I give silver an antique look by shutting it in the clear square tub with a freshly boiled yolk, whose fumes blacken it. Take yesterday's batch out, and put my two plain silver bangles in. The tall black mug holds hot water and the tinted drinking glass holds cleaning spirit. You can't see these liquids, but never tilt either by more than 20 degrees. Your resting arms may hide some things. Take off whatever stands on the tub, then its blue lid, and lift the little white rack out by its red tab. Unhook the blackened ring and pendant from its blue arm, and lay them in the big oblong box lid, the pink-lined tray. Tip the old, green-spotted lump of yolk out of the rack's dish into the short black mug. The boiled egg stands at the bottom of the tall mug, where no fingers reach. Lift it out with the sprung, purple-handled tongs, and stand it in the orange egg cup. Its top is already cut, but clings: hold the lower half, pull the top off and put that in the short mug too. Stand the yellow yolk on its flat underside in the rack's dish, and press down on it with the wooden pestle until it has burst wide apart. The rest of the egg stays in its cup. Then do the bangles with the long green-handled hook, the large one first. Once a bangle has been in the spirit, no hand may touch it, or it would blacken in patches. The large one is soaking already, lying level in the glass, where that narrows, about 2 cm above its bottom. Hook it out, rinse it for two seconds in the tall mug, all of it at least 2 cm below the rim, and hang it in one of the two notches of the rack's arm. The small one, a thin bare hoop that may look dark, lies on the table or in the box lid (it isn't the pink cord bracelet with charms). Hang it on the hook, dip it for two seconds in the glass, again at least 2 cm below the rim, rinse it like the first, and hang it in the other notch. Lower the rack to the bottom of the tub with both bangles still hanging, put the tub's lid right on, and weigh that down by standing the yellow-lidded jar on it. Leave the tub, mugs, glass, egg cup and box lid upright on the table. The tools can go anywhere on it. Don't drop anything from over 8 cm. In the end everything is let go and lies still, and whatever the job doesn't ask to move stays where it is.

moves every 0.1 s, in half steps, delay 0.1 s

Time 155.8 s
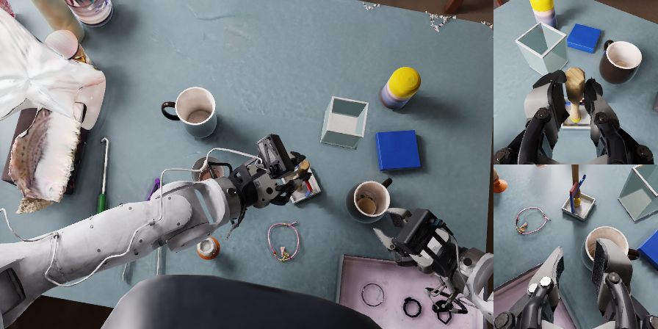C576 R556724277430548552558497581031e620640185 L527719300584537540544497410018e399686244

L500520498
L500524498
L500520496
L500514496
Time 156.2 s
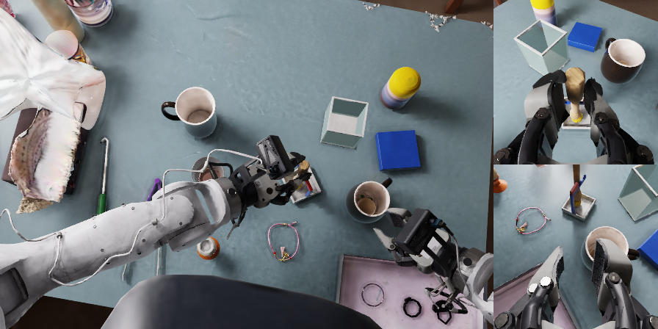C576 R556724277430548552558497581031e620640185 L528721300584536540544498410018e400687244

L497514494
L497514494
L497512494
L497508494
L495494494
L496478496
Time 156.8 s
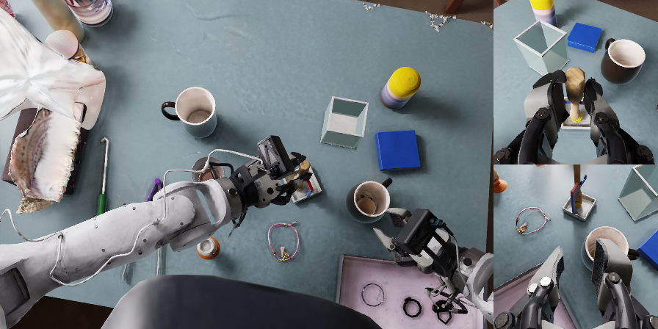C576 R556724277430548552558497581031e620640185 L528721299584537540544497410018e400687244

L498480500
L500490502e501504494
Le501506492
hold
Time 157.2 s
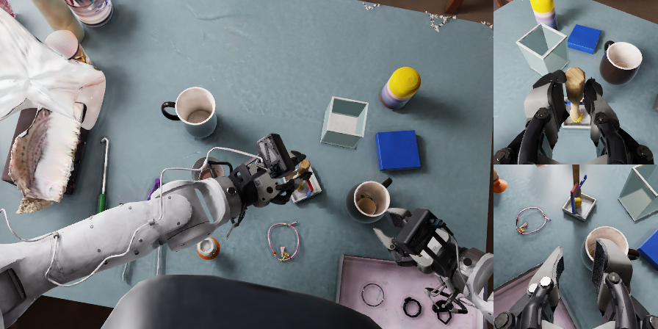C576 R556724277430548552558497581031e620640185 L527718300584537540544498410018e399686244

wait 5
L500502498
L500504496
L500508496
L502510498
